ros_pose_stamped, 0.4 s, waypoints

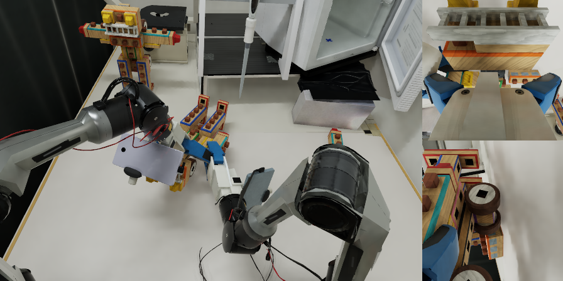R 365 -59 94, 96 12 -24, -25 10 -96, 29. L 348 23 113, 33 -14 -93, 40 92 0, 29. Camera -136 -16 705, 66 -5 -75, -3 -100 5
right_pose: {position: {x: 0.3645, y: -0.0591, z: 0.0937}, orientation: {x: -0.553, y: 0.558, z: -0.378, w: 0.489}}
right_gripper: {position: 0.0289}
left_pose: {position: {x: 0.3476, y: 0.0226, z: 0.1126}, orientation: {x: 0.201, y: 0.962, z: -0.037, w: 0.182}}
left_gripper: {position: 0.0293}

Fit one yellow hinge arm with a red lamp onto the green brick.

right_pose: {position: {x: 0.3692, y: -0.0562, z: 0.0959}, orientation: {x: -0.554, y: 0.559, z: -0.377, w: 0.489}}
right_gripper: {position: 0.0000}
left_pose: {position: {x: 0.3463, y: 0.0176, z: 0.1139}, orientation: {x: 0.206, y: 0.959, z: -0.045, w: 0.187}}
left_gripper: {position: 0.0000}
